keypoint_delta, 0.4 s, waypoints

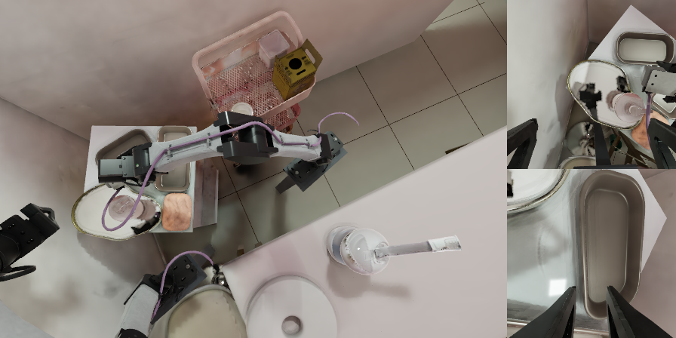R -344 789 166, -49 82 29, -47 -53 71, 25. L -442 547 -22, -27 89 36, 78 -1 62, 90. Camera 969, 3 98 18, 100 -3 0

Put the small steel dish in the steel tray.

R496513498499499498502505492 L500500500
